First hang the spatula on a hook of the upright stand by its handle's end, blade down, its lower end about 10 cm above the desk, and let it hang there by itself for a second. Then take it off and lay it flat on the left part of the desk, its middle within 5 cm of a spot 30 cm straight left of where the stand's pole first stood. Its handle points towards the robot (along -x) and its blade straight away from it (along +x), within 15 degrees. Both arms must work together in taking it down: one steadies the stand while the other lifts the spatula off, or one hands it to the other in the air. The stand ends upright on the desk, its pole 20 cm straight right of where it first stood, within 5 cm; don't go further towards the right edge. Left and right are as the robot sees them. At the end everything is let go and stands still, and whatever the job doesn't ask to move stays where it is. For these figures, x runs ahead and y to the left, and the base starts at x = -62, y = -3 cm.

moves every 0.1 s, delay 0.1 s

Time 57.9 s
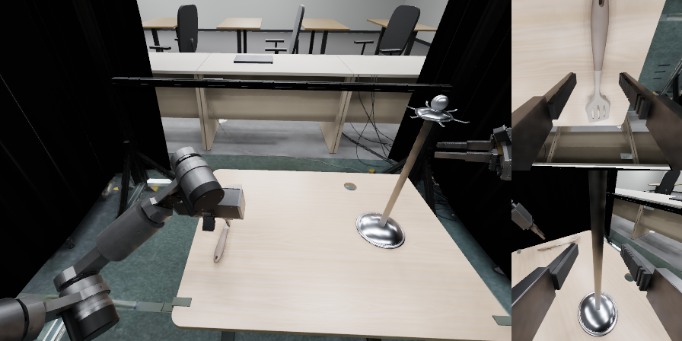C537 R605581375423531555558501581047e642602285 L472638366506593536401502510047e422607306 E500538

hold
hold
hold
hold
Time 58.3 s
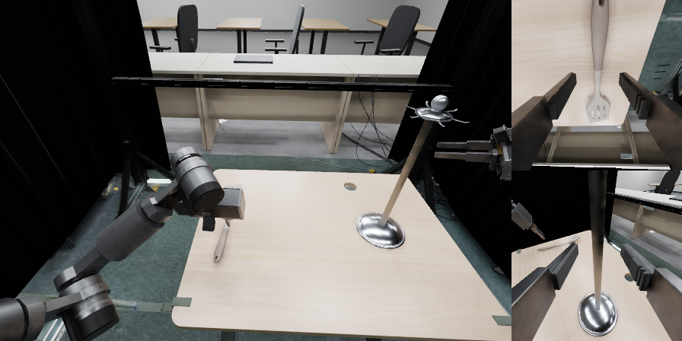C537 R605581375423531555558501581047e642602285 L472638366506593536401502510047e422607306 E500538

hold
hold
hold
hold
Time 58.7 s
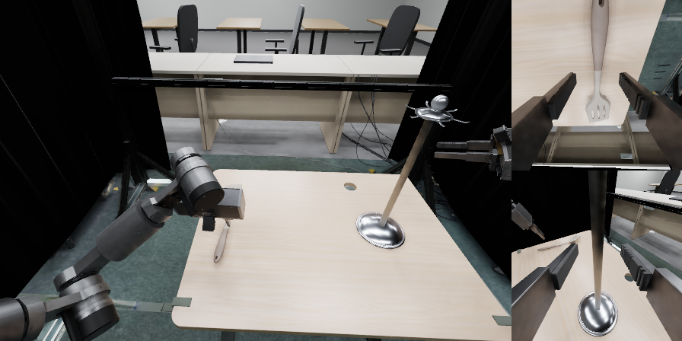C537 R605581375423531555558501581047e642602285 L472638366506593536401502510047e422607306 E500538

hold
hold
hold
hold
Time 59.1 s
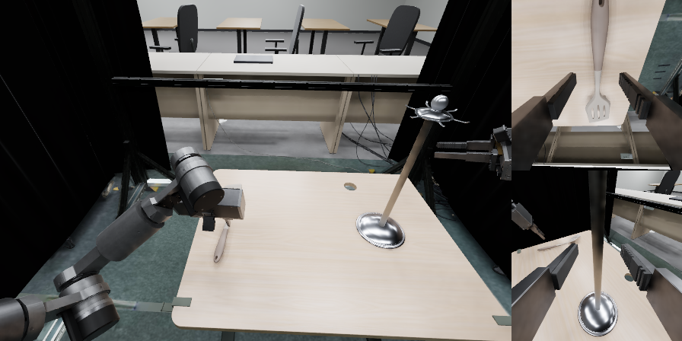C537 R605581375423531555558501581047e642602285 L472638366506593536401502511047e422607306 E500538

done
